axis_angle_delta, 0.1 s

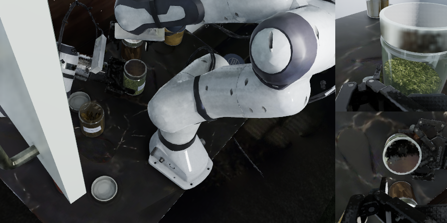R 290 -366 194, 0 1 -100, 61 80 1, 88. L 264 -372 35, -65 -69 -30, -73 68 1, 88. Camera -227 121 1004, 29 -44 -85, -67 -73 15

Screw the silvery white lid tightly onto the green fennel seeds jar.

right position: -0.5 0.2 -0.1; rotation: -0.60 0.28 0.75 0.7
left position: -0.1 -0.1 0.0; rotation: 0.05 0.32 0.95 0.4; gripper: 8.8
